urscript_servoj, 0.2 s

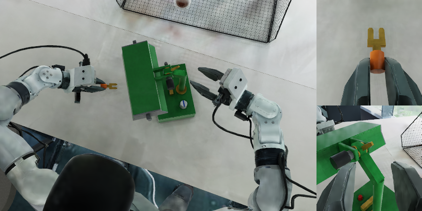R joints -75 -69 71 21 87 -8 59, 358 -82 228, 25 96 -15, 97 -25 1, 35. L joints -92 77 -129 16 -75 -26 -40, 310 180 55, 33 -68 -65, -93 -36 -10, 12. Camera 83 -81 889, 26 10 -96, 33 -95 -1
servoj([-1.3038, -1.2021, 1.2403, 0.3732, 1.5178, -0.1328, 1.0242]) # right
rq_move(146) # right
servoj([-1.6024, 1.3515, -2.2522, 0.2715, -1.3027, -0.4586, -0.6912]) # left
rq_move(217) # left

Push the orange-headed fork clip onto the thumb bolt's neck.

servoj([-1.7235, 1.4092, -2.2449, 0.4329, -1.1072, -0.6563, -0.9986]) # left
rq_move(255) # left
